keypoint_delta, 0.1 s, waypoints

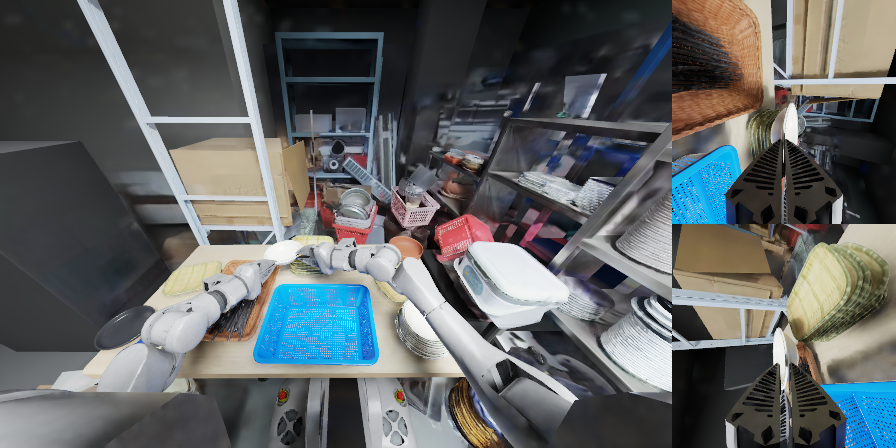R -132 479 524, -78 39 50, 32 92 -22, 16. L -229 492 492, 24 38 89, 1 -92 39, 2. Base. Camera 683, 0 55 84, 100 0 0

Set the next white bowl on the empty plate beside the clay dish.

R520491490499494501501502499 L495501500498506498498498502 B500500500
